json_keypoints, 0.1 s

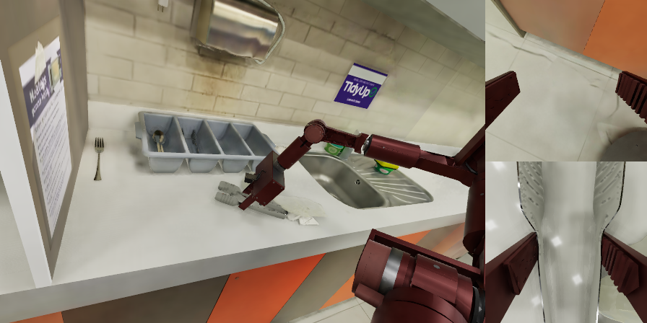R 467 -545 21, 28 19 -94, 59 -81 0, 52. L 484 390 -438, 53 -1 -85, -3 -100 0, 92. Base. Head -49 40. Camera 206 -34 491, 45 -73 -51, -70 -65 30
{"right": {"points": [434.0, -568.0, 133.6, 445.8, -515.4, 20.4, 488.3, -573.9, 20.8]}, "left": {"points": [420.5, 391.6, -335.7, 482.0, 333.9, -437.8, 485.3, 445.9, -437.6]}, "base": [0.0, 0.0, 0.000], "head": [-0.852, 0.698]}

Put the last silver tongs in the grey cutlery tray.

{"right": {"points": [440.5, -549.8, 139.2, 461.0, -510.3, 26.0, 484.6, -542.4, 26.1]}, "left": {"points": [420.5, 391.7, -335.6, 482.0, 334.1, -437.7, 485.1, 446.0, -437.6]}, "base": [0.0, 0.0, -0.001], "head": [-0.853, 0.698]}
